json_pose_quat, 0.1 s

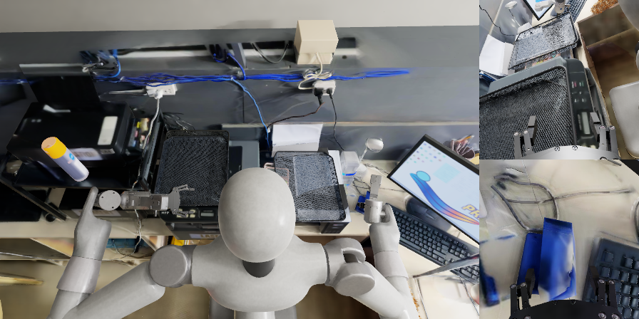R 363 -540 58, 45 -37 -81, -28 -92 27, 70. L 237 231 389, 22 -85 -48, -91 1 -42, 70. Camera -165 36 1277, 54 2 -84, 1 -100 -2
{"right": {"position": [0.363, -0.540, 0.058], "rotation": [0.169, 0.946, -0.101, 0.257], "gripper": 0.070}, "left": {"position": [0.237, 0.231, 0.389], "rotation": [0.203, 0.527, -0.681, 0.467], "gripper": 0.070}}

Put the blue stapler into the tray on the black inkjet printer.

{"right": {"position": [0.370, -0.546, 0.048], "rotation": [0.172, 0.945, -0.100, 0.259], "gripper": 0.062}, "left": {"rotation": [0.203, 0.526, -0.681, 0.468]}}
